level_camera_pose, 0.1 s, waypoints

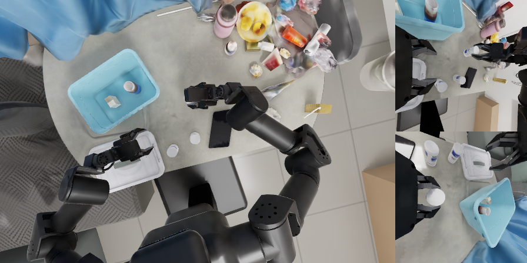R -13 923 50, -61 79 -6, -9 0 100, 44. L -181 877 -109, 58 78 24, 38 0 -93, 62. Camera 1054, 2 100 -9, 100 -2 0
R497731262439579494491500600044 L455719223558578524538500407062

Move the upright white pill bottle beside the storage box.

R507733284443579524539500592000 L473732207559578521536498407068
